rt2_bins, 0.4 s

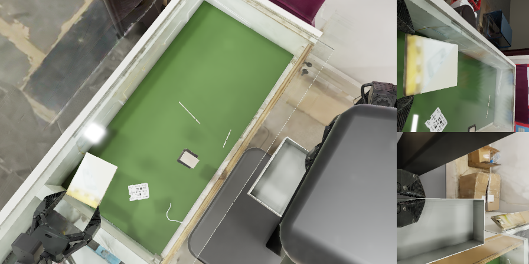R 7 -149 21, 1 70 -71, 100 -1 0, 2. L 451 231 19, 18 -84 -51, -98 -19 -3, 89. Camera 208 72 850, 12 -17 -98, -82 -57 0

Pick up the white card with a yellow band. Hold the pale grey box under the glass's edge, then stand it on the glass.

0 131 142 86 129 127 128 255 127 128 127 128 126 124 124
